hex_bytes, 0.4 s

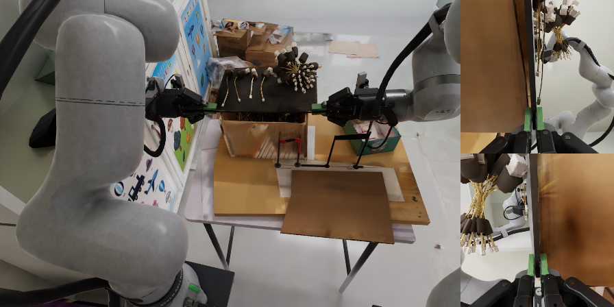R 177 554 603, -99 5 15, 6 100 2, 5. L -127 544 642, 98 5 -17, 5 -100 -4, 4. Camera 710, -10 76 64, 99 13 0

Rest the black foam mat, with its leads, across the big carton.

8027FB8058067F580EABC8037FC8077FE7FF808ACE
